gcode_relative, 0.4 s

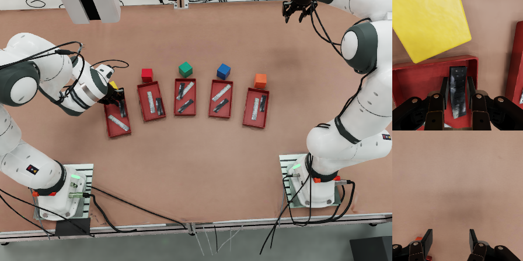R 617 -496 247, 0 0 -100, -1 -100 0, 57. L 371 306 24, 5 -27 -96, 15 -95 27, 28. Camera -308 -25 1214, 40 -2 -92, -5 -100 0

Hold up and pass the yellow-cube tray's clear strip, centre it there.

T1 G91 G1 X-34.1 Y97.8 Z-12.6 A0.0 B0.0 C0.0 S57.6
T2 G91 G1 X-1.2 Y2.7 Z29.0 A1.0 B0.8 C2.7 S27.3
